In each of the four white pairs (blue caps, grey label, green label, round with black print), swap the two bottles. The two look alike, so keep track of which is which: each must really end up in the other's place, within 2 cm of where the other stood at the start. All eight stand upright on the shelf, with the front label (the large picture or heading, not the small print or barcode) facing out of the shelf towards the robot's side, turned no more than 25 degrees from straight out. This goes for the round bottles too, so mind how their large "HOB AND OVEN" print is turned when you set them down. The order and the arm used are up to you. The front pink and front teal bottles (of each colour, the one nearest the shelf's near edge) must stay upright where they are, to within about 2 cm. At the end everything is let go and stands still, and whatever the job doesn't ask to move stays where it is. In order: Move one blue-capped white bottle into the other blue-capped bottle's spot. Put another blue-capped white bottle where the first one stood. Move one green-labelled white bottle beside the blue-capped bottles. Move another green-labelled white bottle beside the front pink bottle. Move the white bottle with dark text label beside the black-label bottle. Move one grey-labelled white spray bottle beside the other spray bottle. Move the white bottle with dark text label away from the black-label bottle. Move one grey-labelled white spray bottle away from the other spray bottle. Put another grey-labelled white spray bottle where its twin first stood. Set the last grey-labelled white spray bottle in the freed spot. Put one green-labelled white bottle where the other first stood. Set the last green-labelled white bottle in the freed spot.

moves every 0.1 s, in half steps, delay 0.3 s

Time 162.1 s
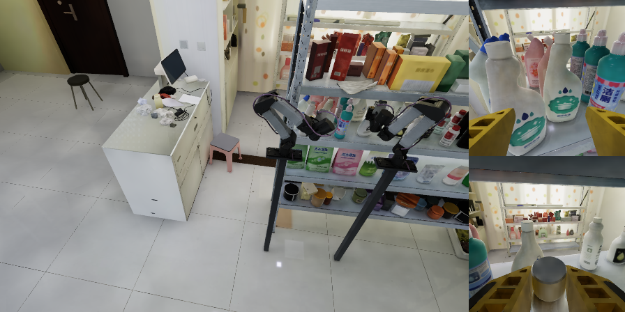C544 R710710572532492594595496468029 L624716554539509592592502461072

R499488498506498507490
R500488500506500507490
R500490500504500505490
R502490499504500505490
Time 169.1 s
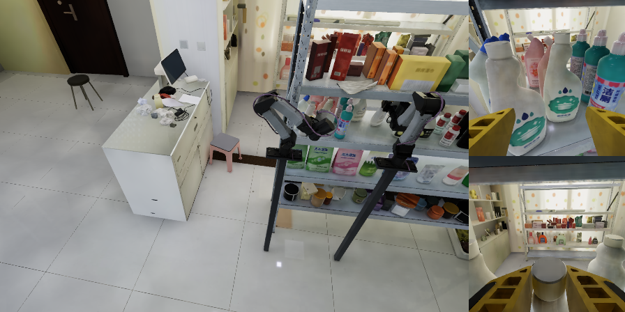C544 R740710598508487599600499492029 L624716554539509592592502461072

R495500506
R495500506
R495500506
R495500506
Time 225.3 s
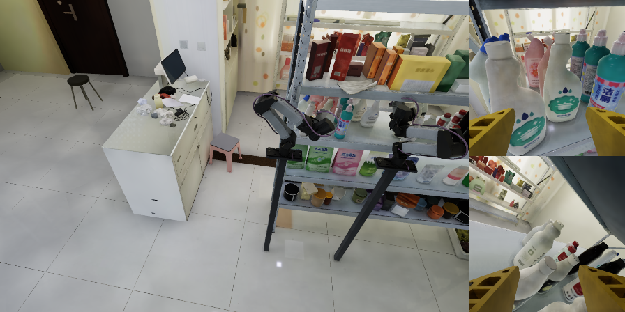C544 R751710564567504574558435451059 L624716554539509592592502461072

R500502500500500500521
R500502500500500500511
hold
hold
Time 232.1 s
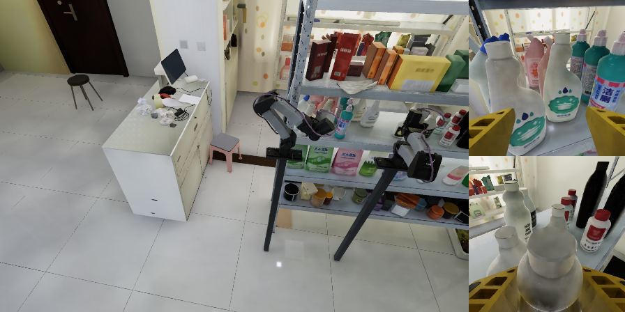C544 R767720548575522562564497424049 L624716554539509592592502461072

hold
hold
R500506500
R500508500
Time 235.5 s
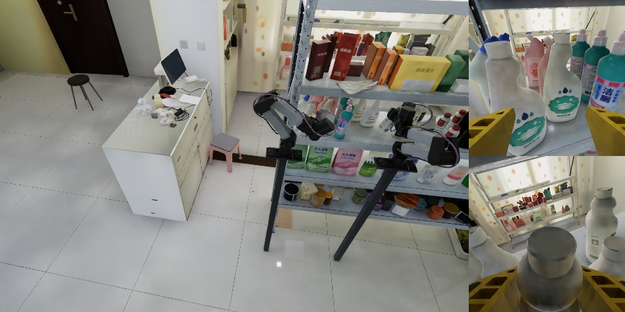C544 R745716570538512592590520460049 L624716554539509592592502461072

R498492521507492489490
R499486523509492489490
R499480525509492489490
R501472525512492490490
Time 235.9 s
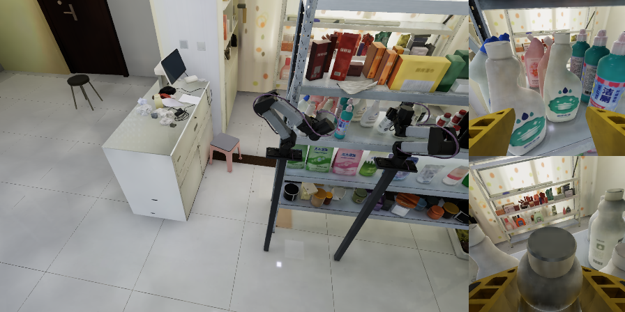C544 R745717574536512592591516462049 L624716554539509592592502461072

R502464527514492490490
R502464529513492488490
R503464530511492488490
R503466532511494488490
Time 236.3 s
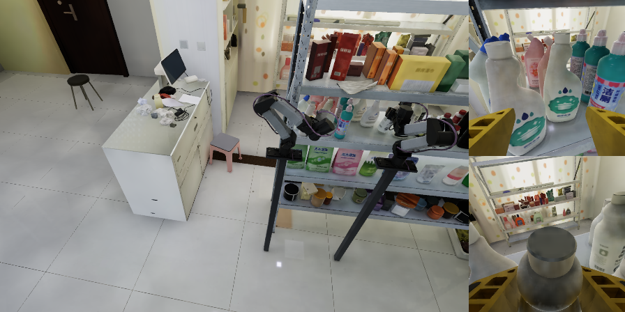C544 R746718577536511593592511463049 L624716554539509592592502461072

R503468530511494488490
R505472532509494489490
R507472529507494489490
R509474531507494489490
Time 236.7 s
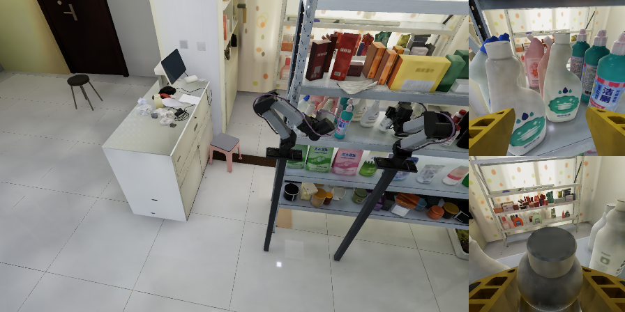C544 R747717581536510593593507463049 L624716554539509592592502461072

R507476531507492489490
R510482541503492489490
R514488546499490490490
R518492553496490493490
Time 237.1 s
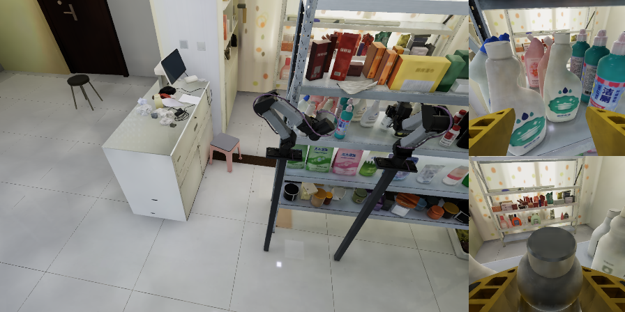C544 R750717585536509593593502463049 L624716554539509592592502461072

R520496554493490496490
R518496553492492500490
R515500550488490503490
R516500547487492506490
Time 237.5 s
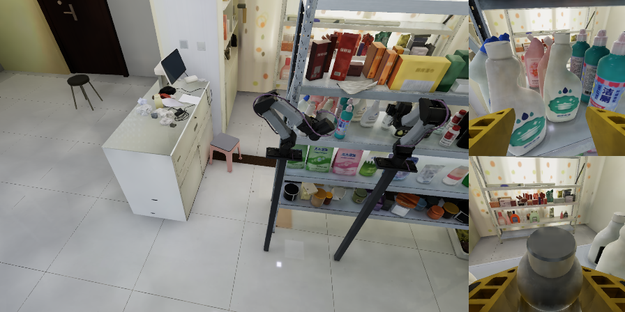C544 R754718592536512593593498464049 L624716554539509592592502461072

R517500545488492508490
R512518526492494507490
R502534508493494506490
R496550495492494507490
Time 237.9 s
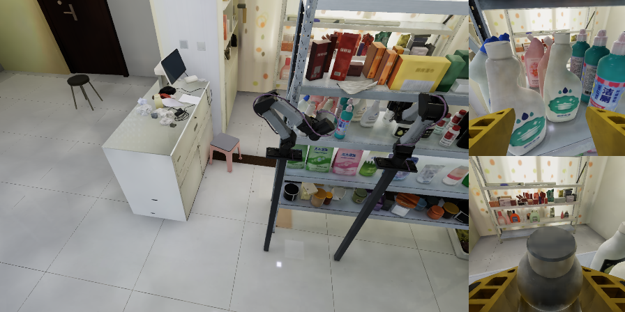C544 R757714600535514593594498465049 L624716554539509592592502461072

R493552492492494507490
R495558489487496506490
R497558488483498507490
R497558490481498508490
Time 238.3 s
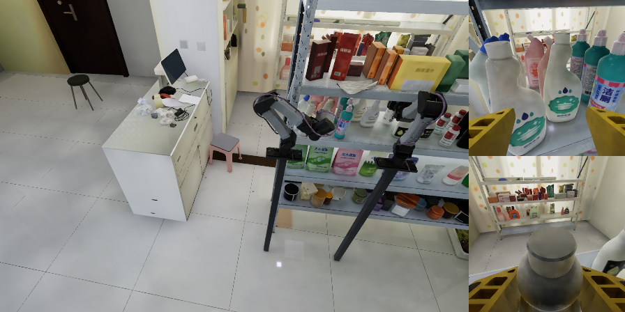C544 R758719602534518592594498465049 L624716554539509592592502461072

R497552488481496508490
R497552488481496508490
R495550489483496507490
R497550488483496507490
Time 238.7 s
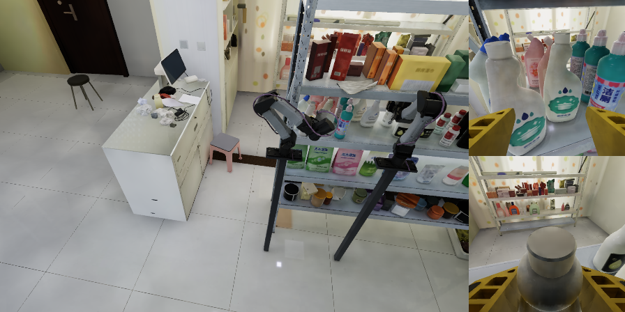C544 R758721602534520592594498465049 L624716554539509592592502461072

R497550488481496508490
R497550488483498505490
R497550488483498505490
R497548488483500505490
R497548488483500505490
R499526496490500503490
R503502503498502501490
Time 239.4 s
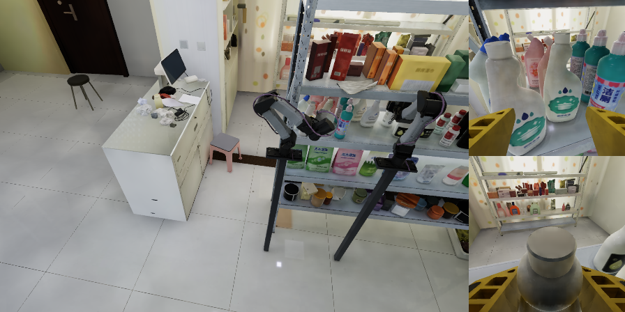C544 R758721602534520592594499466049 L624716554539509592592502461072

R503502503
R503504503
R503504503
R501504502
R501504502
R501504502
R501504502
R501504502
hold
R500504500
hold
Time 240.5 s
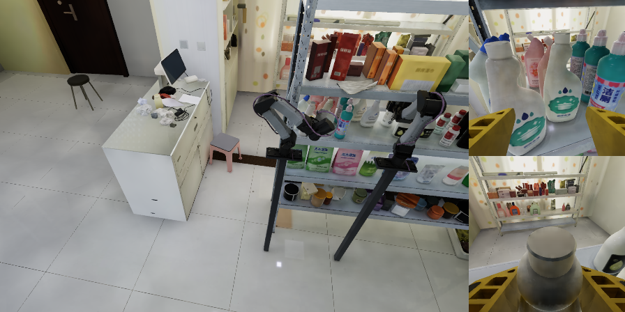C544 R759721602534520592594499466049 L624716554539509592592502461072

hold
R499504498
R499504498
R499504498
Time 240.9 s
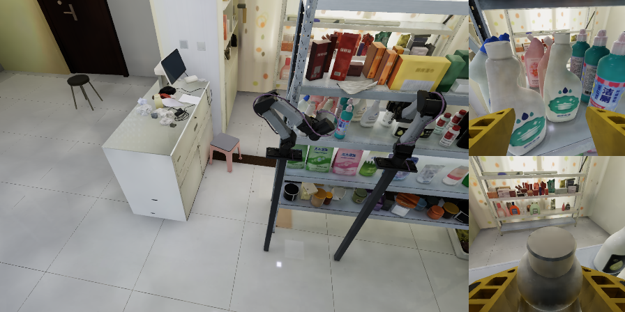C544 R759721602534521592594499466049 L624716554539509592592502461072

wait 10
R499504498500500500528
R501502498500500500528
R499502498500500500523
R499484502508498498500
R500470506512498497500
R500470506513498496500
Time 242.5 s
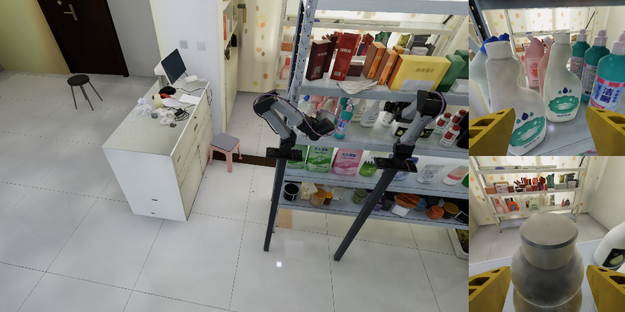C544 R759726601534526590594498465076 L624716554539509592592502461072

R498470507512498497500
R498458507512498497500
R499452504508498498500
R499454502506498498500
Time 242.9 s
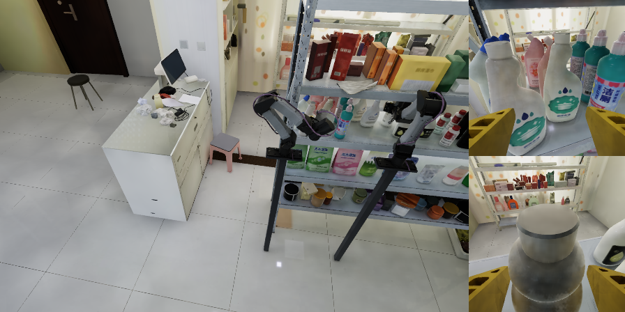C544 R759724602534524591594499465076 L624716554539509592592502461072

R499462504
R500478506
R500490506
R496500493496500501500
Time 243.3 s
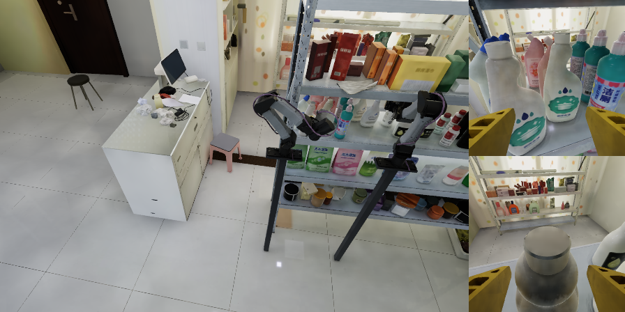C544 R759720601534521592594499465076 L624716554539509592592502461072

R492506481492500502500
R488504472494500502500
R486504467
R483502463496500501500
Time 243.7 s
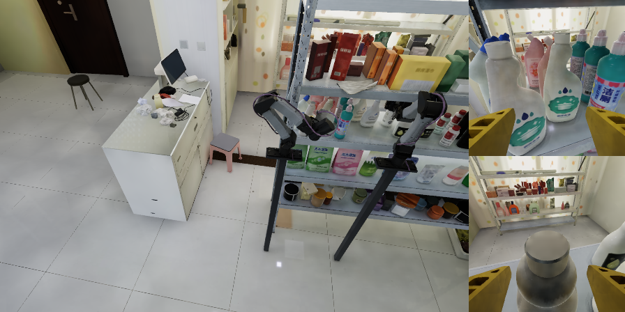C544 R759720601534522591594499465076 L624716554539509592592502461072

R479498464498498501500
R471498473504488499500
R466506483508482500500
R469512493506482498500
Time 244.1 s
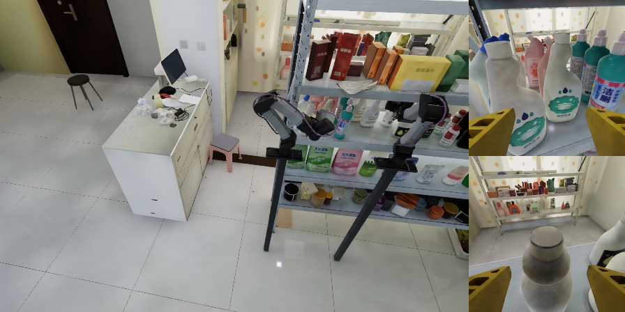C544 R756717596534521592594499466076 L624716554539509592592502461072

R472510496506482498500
R474506497508484498500
R475510495505484496500
R477514494503486497500
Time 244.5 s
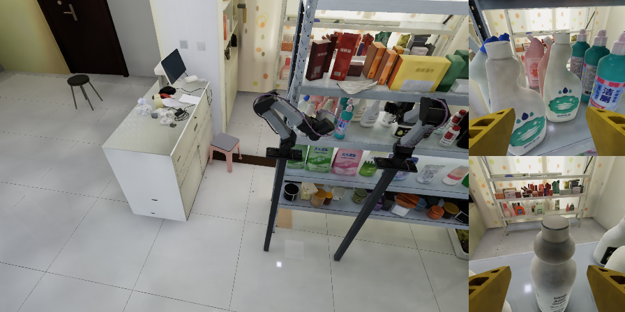C544 R753718593528519594596500471076 L624716554539509592592502461072

R482508497501488498500
R484506494504488499500
R483506491504488499500
R485508490504490499500
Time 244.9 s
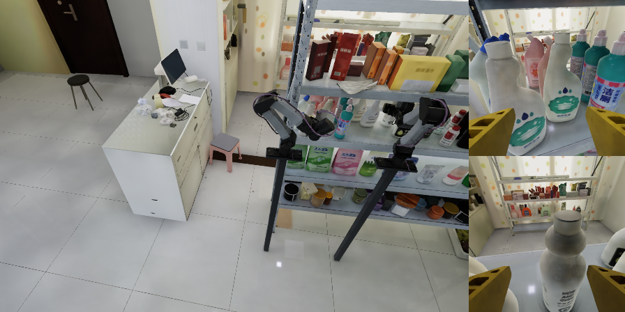C544 R750720593523517596597501477076 L624716554539509592592502461072

R489506493502494499500
R495500497
hold
R497502497
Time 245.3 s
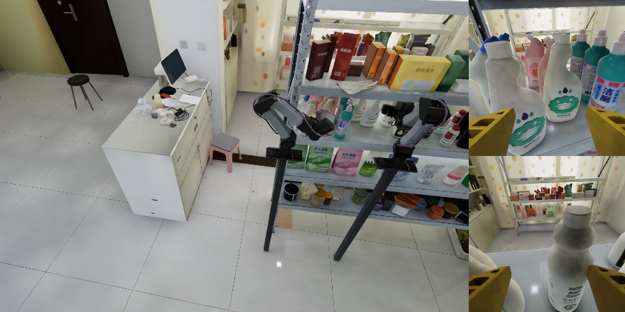C544 R748721592518516597598501481076 L624716554539509592592502461072

R497502497
R499504496
hold
hold
hold
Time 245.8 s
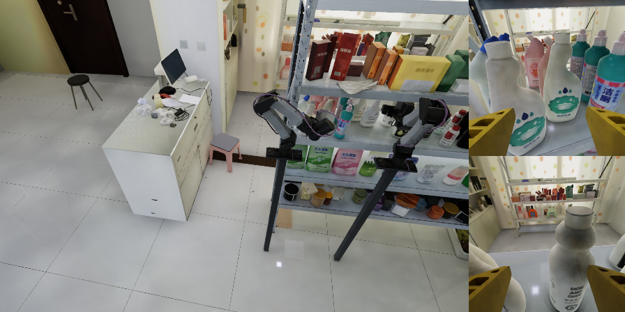C544 R748721592517515597598501482076 L624716554539509592592502461072

hold
hold
hold
hold
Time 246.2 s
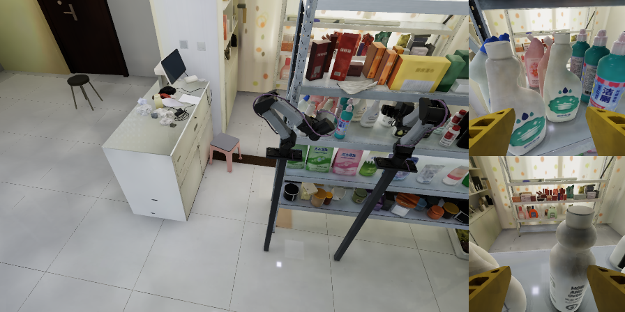C544 R748721591517515597598501482076 L624716554539509592592502461072

R472500498501482498493
R444498496503466497493
R432500495501454498495
R430498498503448497500
R440482507505452496500
R446474516508458498500
R449478519504462499500
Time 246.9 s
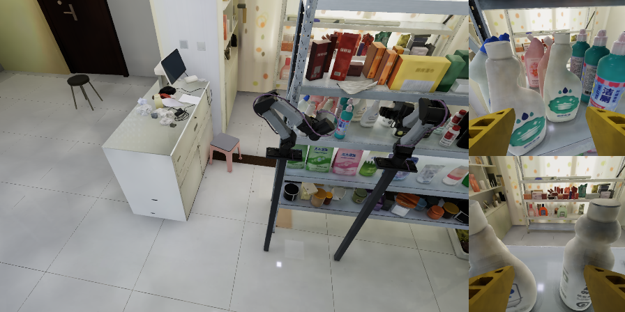C544 R741722591500515599600500499070 L624716554539509592592502461072

R453480524502464499500
R457482523500468500500
R461488522498472499500
R461492522496474499500
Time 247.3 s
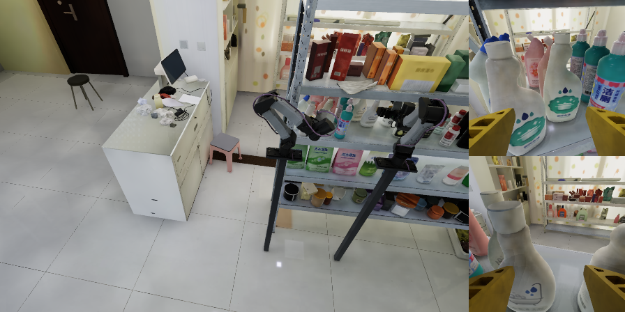C544 R734720593482513597598500518070 L624716554539509592592502461072

R463494522494476500500
R470496517494482502500
R471496515494484502500
R474498516494484502500
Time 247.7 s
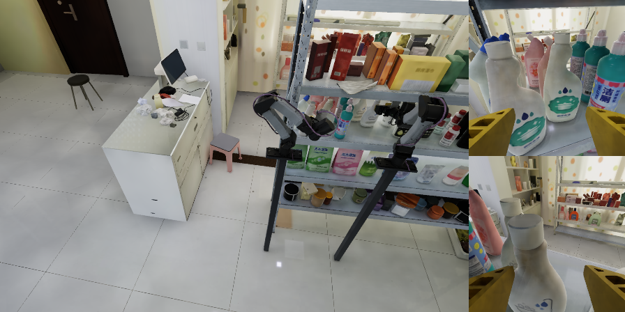C544 R730719595471513595596499529070 L624716554539509592592502461072

R474496518496484501500
R478496517496486501500
R482494516496488501500
R482494518498490501500
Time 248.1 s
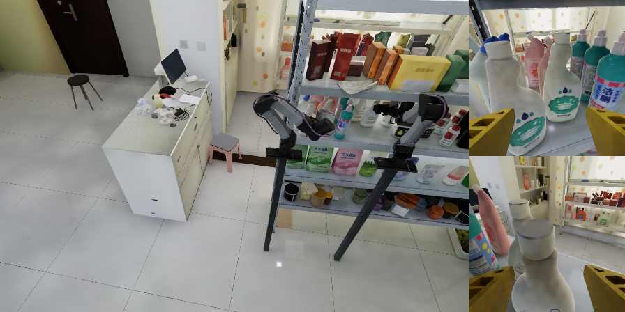C544 R727718597465514593594500535070 L624716554539509592592502461072

R486494517498492501500
R487496512498494501500
R488494510498494501500
R490492509
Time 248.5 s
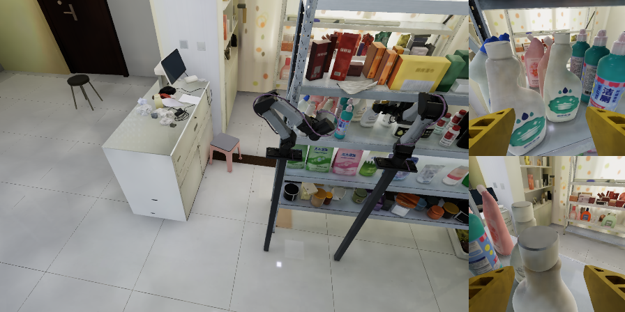C544 R726718599462515591592500538070 L624716554539509592592502461072

R490492509
R490494507
R491498505
R494502502
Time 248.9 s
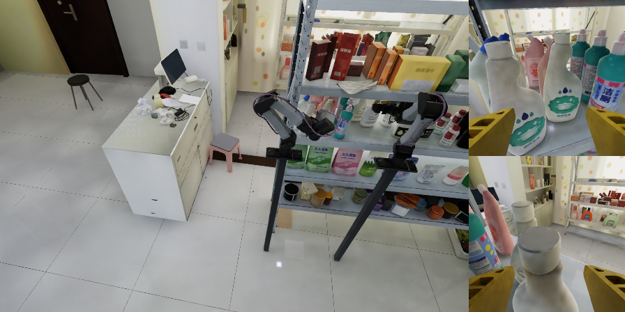C544 R726718599461515591592500539070 L624716554539509592592502461072

hold
hold
R501500502500500500460
R501498502500500500460
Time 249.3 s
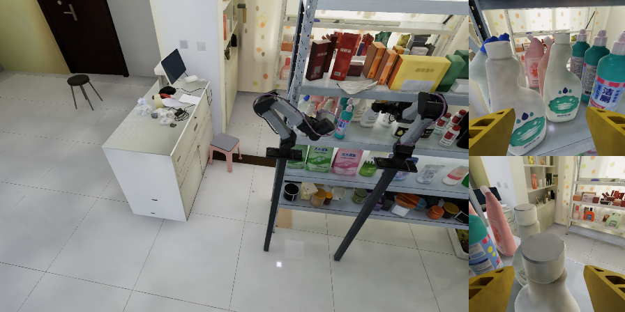C544 R725718600460516590591500541070 L624716554539509592592502461072

R501498502502500499463
R502498501502502499475
R502498499500502500475
R502498499500502500475
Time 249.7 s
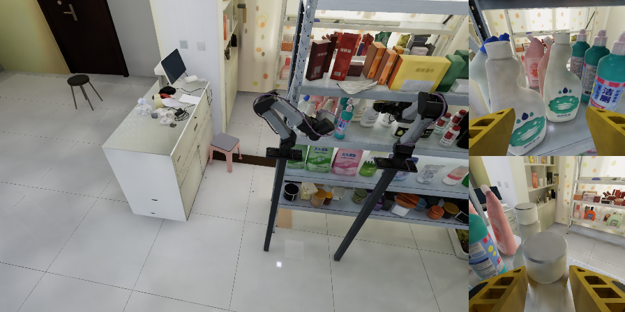C544 R725718600459516590591500541039 L624716554539509592592502461072

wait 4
R500486500505500503490
R500474500510500505490
R500474500509500503490
R500474500511500503490
R500474500511500503490
R500474500511500503490
R500474500511500503490
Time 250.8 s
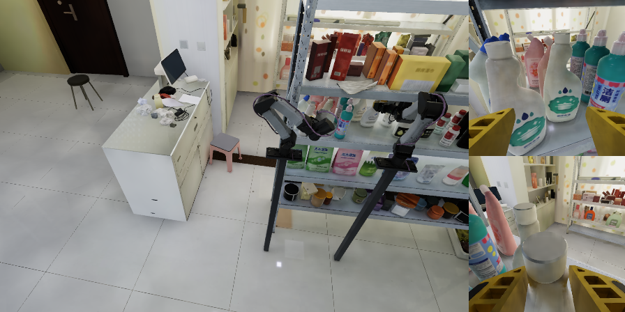C544 R725718600460516590591501541039 L624716554539509592592502461072

R500474500511500503490
R498474501511498501490
R498476499511498501490
R498476501512498499490
R498478501512498497490
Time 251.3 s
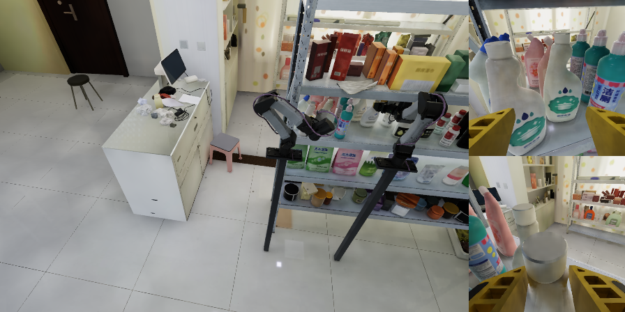C544 R725718600460515590592502540039 L624716554539509592592502461072

R499478502512498497490
R499478502510498497490
R501480502510498497490
R501486502505500496490
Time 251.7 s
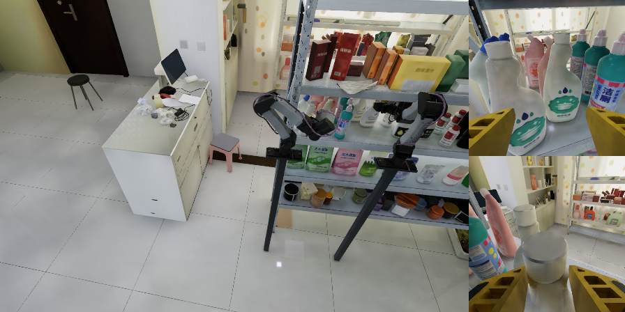C544 R725717600460514590592503540039 L624716554539509592592502461072

R501490502
R501492502
R502492501
R502494501
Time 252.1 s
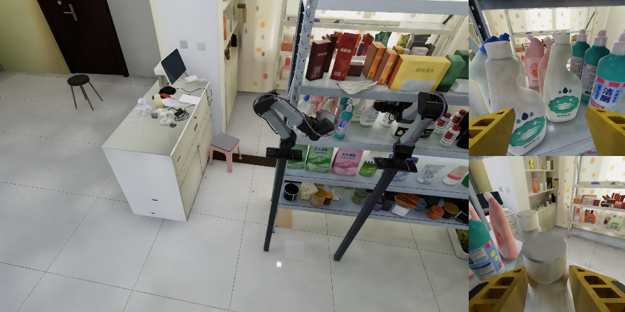C544 R724716600459512590591502541039 L624716554539509592592502461072

R502494501
R502494501
R502496501
R503498503
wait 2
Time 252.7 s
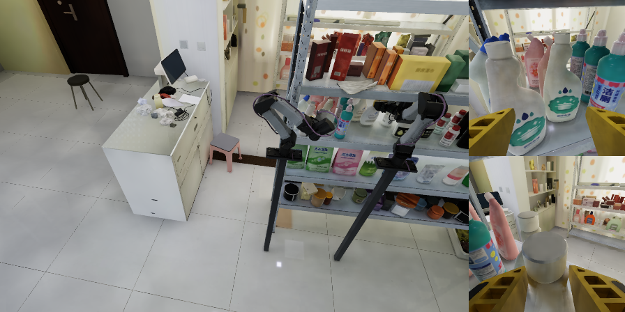C544 R724715600459511591591500541039 L624716554539509592592502461072

hold
hold
R501496502
hold
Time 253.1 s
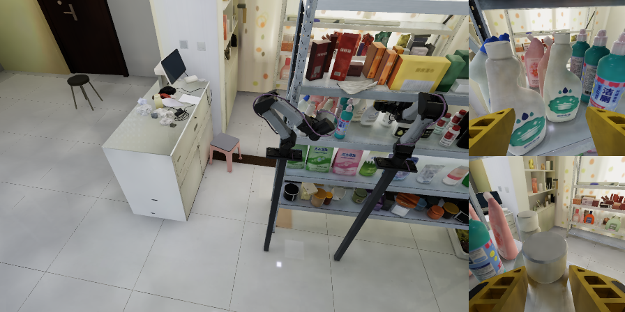C544 R725715600460512591591501541039 L624716554539509592592502461072

hold
hold
hold
R503496491506502500490
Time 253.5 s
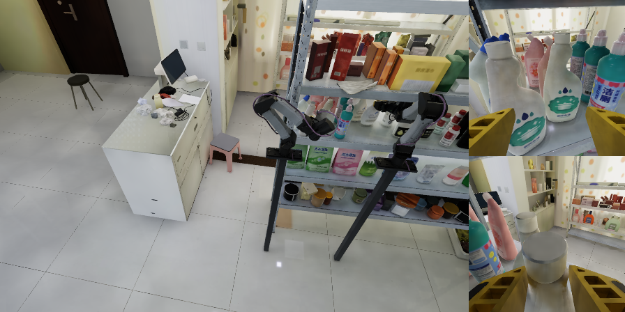C544 R725715600460512591591500540039 L624716554539509592592502461072

R507492481511506501490
R507492475513508502490
R507494469513510502490
R505498469511512503490
R505498469511514503490
R506496471511516503490
R506494471511518501490
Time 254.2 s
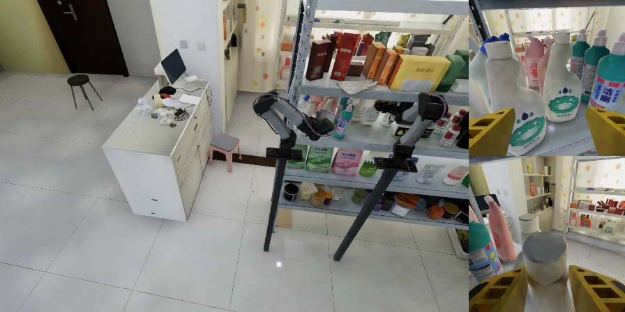C544 R725714597462508592592498538039 L624716554539509592592502461072

R509492472511520501490
R513492473511524501490
R523494472511536503490
R528496469511546503490
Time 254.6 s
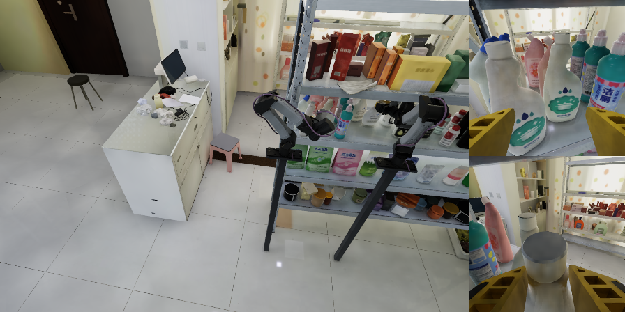C544 R726714594469505595595497531039 L624716554539509592592502461072

R532502468507552504490
R538502468505556503490
R548504471503558503490
R552510472499560504490
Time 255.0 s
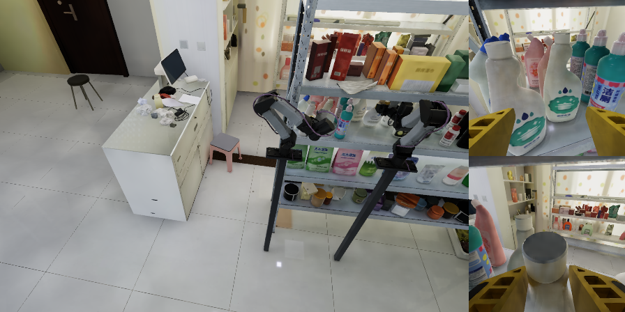C544 R726713590484502599599495516039 L624716554539509592592502461072

R558514477497558505490
R561512482495556506490
R568510484495552506490
R567506486498544507490
